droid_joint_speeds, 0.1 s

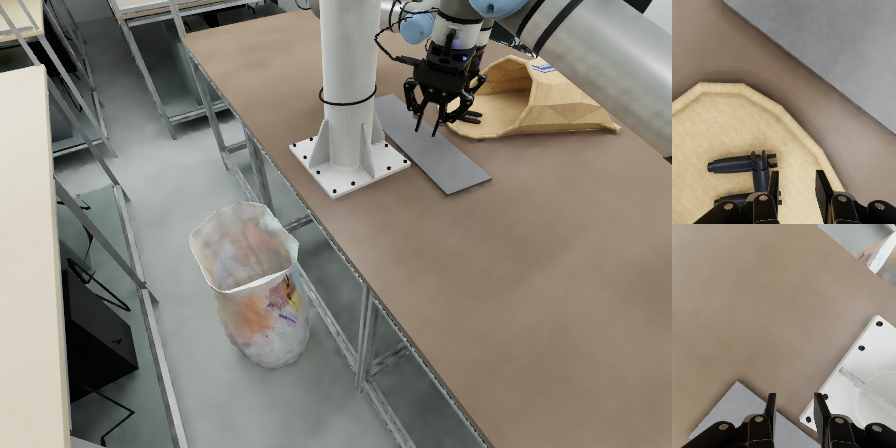R joints -22 -93 155 -106 74 -108, 12 -247 225, -6 7 -100, -56 83 9, 33. L joints -25 -143 -85 -85 -105 77, 375 -19 75, -2 0 -100, -50 87 1, 33. Camera -474 -682 634, 34 57 -75, 85 -52 -2

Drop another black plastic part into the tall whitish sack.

[0.00, 0.00, 0.00, 0.00, 0.00, 0.00, 0.63, -0.01, -0.02, 0.03, 0.00, -0.01, -0.02, 0.63]
